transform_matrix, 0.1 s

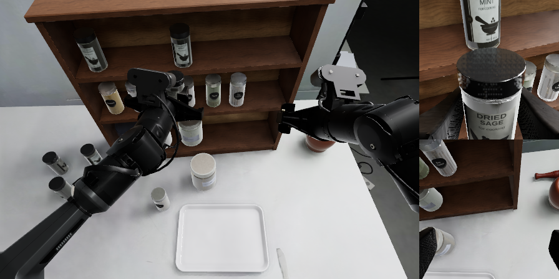R 332 -214 377, 69 7 -72, -8 -98 -16, 99. L 431 56 387, 92 -28 -26, -30 -95 -2, 42. Camera 9 -3 778, 58 -2 -81, -6 -100 -2
right matrix: 0.723 -0.077 0.686 0.332 -0.168 -0.983 0.067 -0.214 0.670 -0.164 -0.724 0.377; gripper: 0.099
left matrix: 0.246 -0.297 0.923 0.431 -0.101 -0.955 -0.280 0.056 0.964 -0.025 -0.265 0.387; gripper: 0.042

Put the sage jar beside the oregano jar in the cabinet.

right matrix: 0.724 -0.078 0.685 0.332 -0.167 -0.984 0.065 -0.214 0.669 -0.162 -0.725 0.377; gripper: 0.100
left matrix: 0.213 -0.199 0.957 0.435 -0.063 -0.980 -0.190 0.087 0.975 -0.020 -0.221 0.413; gripper: 0.000
